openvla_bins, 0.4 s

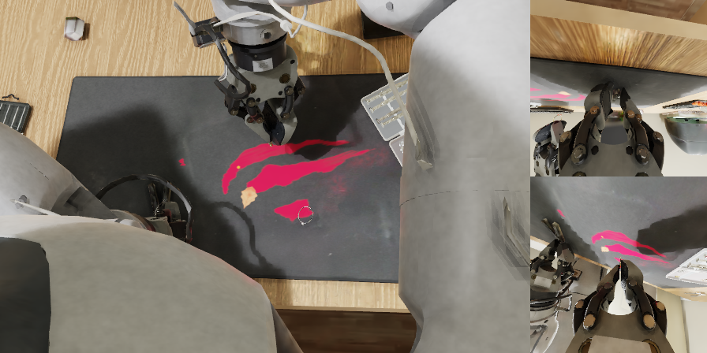R 5 -49 876, 9 71 70, 93 -31 20, 1. L -128 61 908, 13 -6 99, -98 11 14, 11. Camera 849, -17 -36 -92

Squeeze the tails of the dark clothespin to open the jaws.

174 123 122 119 109 105 0 128 128 128 128 128 128 12
